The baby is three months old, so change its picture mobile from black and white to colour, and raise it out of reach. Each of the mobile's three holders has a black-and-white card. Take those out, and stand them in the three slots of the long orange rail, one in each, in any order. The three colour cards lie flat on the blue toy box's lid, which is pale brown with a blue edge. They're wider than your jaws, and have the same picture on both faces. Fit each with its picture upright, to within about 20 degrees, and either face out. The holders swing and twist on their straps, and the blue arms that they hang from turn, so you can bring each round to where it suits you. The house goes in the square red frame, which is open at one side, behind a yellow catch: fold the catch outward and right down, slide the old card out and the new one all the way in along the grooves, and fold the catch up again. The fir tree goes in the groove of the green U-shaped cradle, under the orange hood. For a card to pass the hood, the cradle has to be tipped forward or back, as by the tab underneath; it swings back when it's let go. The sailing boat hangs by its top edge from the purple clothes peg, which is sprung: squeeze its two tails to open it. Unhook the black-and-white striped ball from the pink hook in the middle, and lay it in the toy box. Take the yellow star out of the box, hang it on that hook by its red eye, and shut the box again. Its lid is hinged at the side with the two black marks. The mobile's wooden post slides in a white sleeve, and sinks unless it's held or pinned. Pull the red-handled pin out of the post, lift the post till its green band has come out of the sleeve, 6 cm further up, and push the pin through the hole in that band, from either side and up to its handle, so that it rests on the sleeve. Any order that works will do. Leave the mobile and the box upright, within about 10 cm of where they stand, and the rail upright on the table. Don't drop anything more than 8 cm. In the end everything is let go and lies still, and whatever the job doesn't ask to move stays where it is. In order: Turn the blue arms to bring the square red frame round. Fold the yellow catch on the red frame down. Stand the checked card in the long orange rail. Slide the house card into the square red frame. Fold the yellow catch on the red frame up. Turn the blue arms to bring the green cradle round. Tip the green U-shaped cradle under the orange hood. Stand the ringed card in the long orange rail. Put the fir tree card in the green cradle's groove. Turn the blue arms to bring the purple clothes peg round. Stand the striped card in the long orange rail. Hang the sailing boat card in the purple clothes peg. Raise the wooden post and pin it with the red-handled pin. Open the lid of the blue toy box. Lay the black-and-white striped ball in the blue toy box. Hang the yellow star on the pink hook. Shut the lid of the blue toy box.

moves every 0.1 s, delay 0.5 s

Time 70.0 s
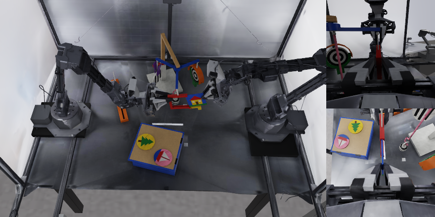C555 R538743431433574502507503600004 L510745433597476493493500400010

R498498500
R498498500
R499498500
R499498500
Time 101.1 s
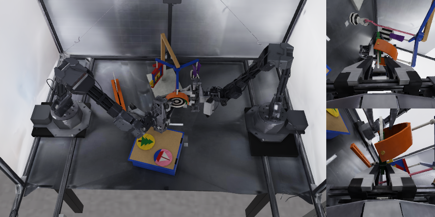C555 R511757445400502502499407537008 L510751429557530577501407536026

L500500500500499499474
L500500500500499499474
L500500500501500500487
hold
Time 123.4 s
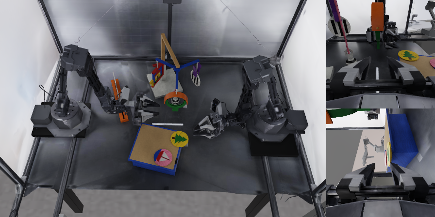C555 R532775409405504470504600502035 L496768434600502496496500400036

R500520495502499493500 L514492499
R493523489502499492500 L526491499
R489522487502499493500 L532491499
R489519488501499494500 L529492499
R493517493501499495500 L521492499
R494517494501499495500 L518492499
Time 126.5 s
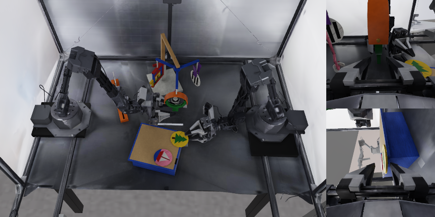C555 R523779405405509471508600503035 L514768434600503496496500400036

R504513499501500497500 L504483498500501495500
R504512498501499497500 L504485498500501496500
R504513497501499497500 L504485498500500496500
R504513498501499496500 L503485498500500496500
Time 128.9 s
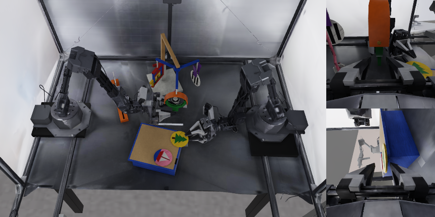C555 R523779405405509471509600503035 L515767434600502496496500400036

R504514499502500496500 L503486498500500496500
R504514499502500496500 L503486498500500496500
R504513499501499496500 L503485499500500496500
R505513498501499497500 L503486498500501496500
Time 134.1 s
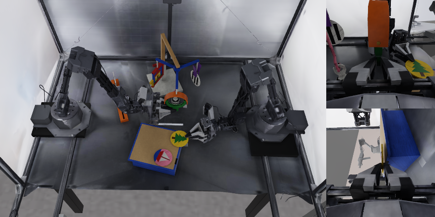C555 R523779405405509471508600503004 L515767434600502496496500400007

R504513499502499497497 L503486498500500496493
R504514499502499496497 L503486499500500496493
R504514499501500496497 L503486499500500496493
R504513499501500497497 L503486498500501496493
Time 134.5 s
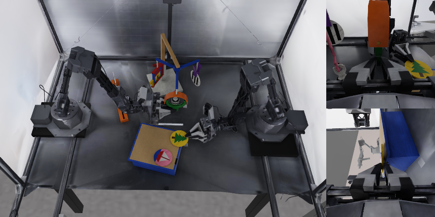C555 R523779405405509471508600503004 L515767434600502496496500400007

R504513499501500497497 L503486498500501496493
R505513498502499497497 L503486499500500496493
R505514498502499496497 L503486499500500496493
R504514498501499496497 L503486498500500496493
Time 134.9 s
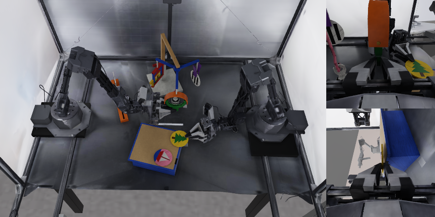C555 R523779405405509471509600503004 L515767434600502496496500400007

R504513498501499497497 L503486498500501496493
R507499501502500497497 L503486504511501495493
R509484503502500497497 L503487510523501495493
R504478504502507500497 L504486515529500494493
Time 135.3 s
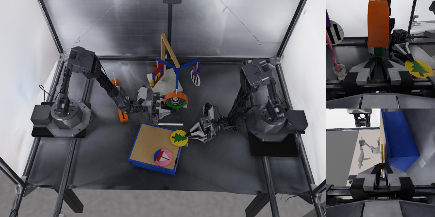C555 R523779405405509471508600502004 L515767434600502496496500400007

R498481504502513502497 L504484517530499494493
R493489501503518502497 L503481516531500495493
R489493501502520503497 L503481515531500496493
R486493501501522503497 L503479515531500496493
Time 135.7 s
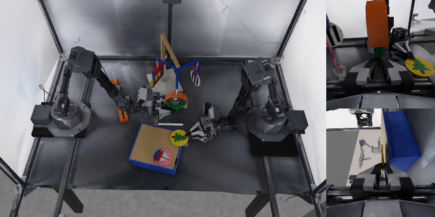C555 R523775405405508471508600503004 L515767434600501494494513401007

R486493502501524503497 L502478514531500495493
R488494501500525502497 L502476512531500495493
R489494501499526501497 L502476511531500496493
R492494501497528500497 L502475510531499496493
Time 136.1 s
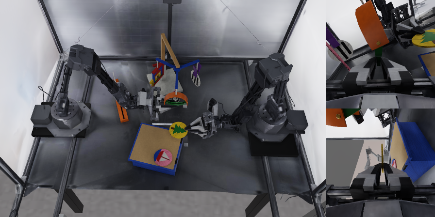C555 R521765407400502491502600502004 L515765440600500495495550414008

R493494500495529498497 L502473509531500496493
R496493499492530496497 L502479505519500496493
R497492499490531494497 L502483503508500496493
R499490499487531492497 L502487501503500497493
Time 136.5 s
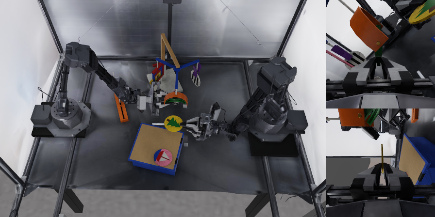C555 R515758409403496522496600499004 L515761444600500495497580439007

R500490498484531490497 L502487501502500497493
R501489499482529488497 L502487501501500497493
R503487499481527487497 L501487501501500497493
R501495499488517491497 L501487501501500497493
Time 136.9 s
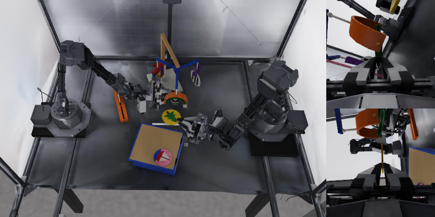C555 R513751411418502557495599489004 L515758446600500495498592462007

R499503500496508495497 L501488501501500497493
R498508498501502496497 L501488501501500497493
R497509497503500496497 L501488501501500497493
R496508497503499497497 L502487501501500497493
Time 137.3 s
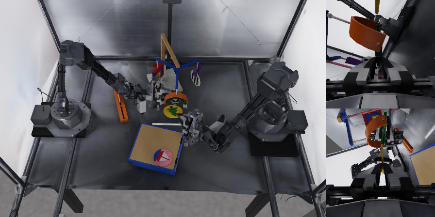C555 R514743411445526579498594467004 L516758446600500495498593462007

R496509497503499498497 L502487501501500496493
R496509497503499498497 L501488501500500497493
R496509497503499498497 L501488501500500497493
R496509497503499497497 L501488502500500497493
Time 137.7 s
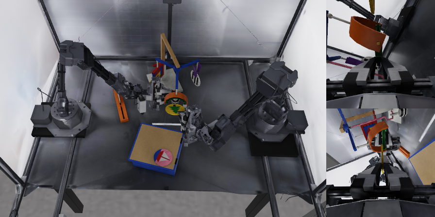C555 R515742412451533581497592461004 L516758446600500495498593462007

R496509497503499498497 L501489502500499497493
R496509497503499498497 L502489502500499497493
R496509497503499498497 L502489501500500497493
R496509497503499498497 L502489501499500497493
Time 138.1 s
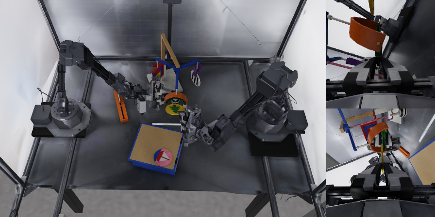C555 R515742412451533581497592461004 L515758446600500494498593464007

R496508497503499498497 L502489501499500497493
R496509497503499498497 L502489501499500497493
R496509497503499498497 L502489501499500497493
R497515501503501497497 L502489502499499497493
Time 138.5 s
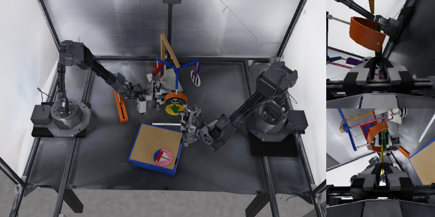C555 R515742412451533581497592461004 L515758446600500495498593464007

R497519505503502496497 L502489502499499497493
R498522507503503496497 L502489501499500497493
R498518505503502496497 L502488501500500497493
R499516506503501497497 L502488501499500497493
R500513506503500497497 L502488501499500497493
R500512507503500498497 L501489501499500497493
R499509506503500498497 L501489501499499497493
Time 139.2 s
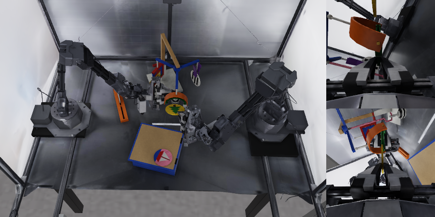C555 R515744413454534582497592461004 L516758446600500495498593464007

R499508506503500498497 L501489501499499497493
R499507506 L502488501500500497493
R499508507 L501488501500500497493
R498507504 L501489500499500497493
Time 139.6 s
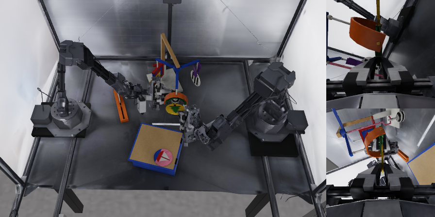C555 R515746415456534583497592461004 L516758446600500494497593464007

R499506502 L501489501499500497493
R499506500 L502488501499500497493
R499506499 L501488501499500497493
R498506499 L501488501499500497493
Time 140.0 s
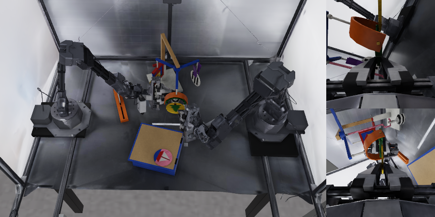C555 R515747417456534583498592461004 L516758446600500494498593464007

R498506499 L501488501500500497493
R498506499 L502489502499499497493
R499506499 L501489502499499497493
R498506499 L502489501500500497493
R499506499 L502489501500500497493
R499506499 L501488501499500497493
R499506499 L501489501500500497493
R499506500 L502488502499499497493
